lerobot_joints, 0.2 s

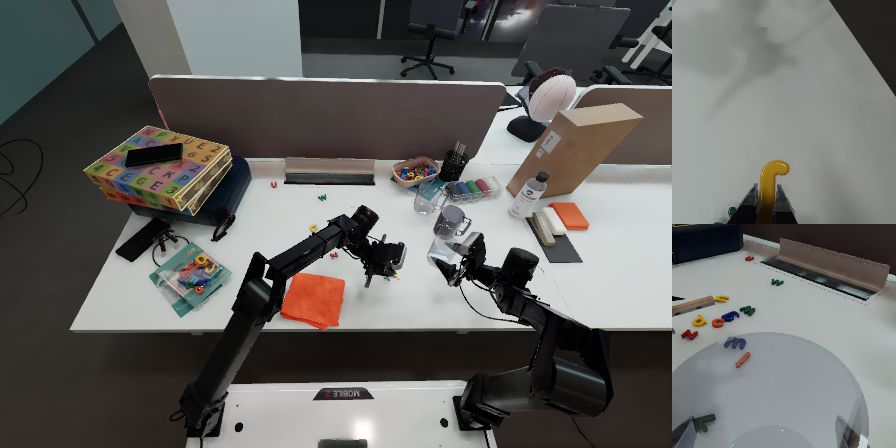R joints -22 82 33 22 -64 -25, 357 -283 143, 70 68 -22, 69 -72 -1, 65. L joints -42 137 119 -46 43 64, 327 -152 76, -24 -72 -65, -92 39 -8, 6. Camera -78 34 817, 62 -3 -79, -2 -100 3
{"right_j1.pos": -22.5, "right_j2.pos": 81.9, "right_j3.pos": 33.5, "right_j4.pos": 21.5, "right_j5.pos": -63.7, "right_j6.pos": -25.4, "right_grip.pos": 74, "left_j1.pos": -42.2, "left_j2.pos": 137.1, "left_j3.pos": 118.9, "left_j4.pos": -46.3, "left_j5.pos": 42.9, "left_j6.pos": 63.7, "left_grip.pos": 7}

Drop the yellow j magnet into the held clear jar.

{"right_j1.pos": -22.5, "right_j2.pos": 81.9, "right_j3.pos": 33.5, "right_j4.pos": 21.5, "right_j5.pos": -63.7, "right_j6.pos": -25.4, "right_grip.pos": 28, "left_j1.pos": -42.4, "left_j2.pos": 128.9, "left_j3.pos": 112.7, "left_j4.pos": -33.6, "left_j5.pos": 47.9, "left_j6.pos": 48.6, "left_grip.pos": 0}
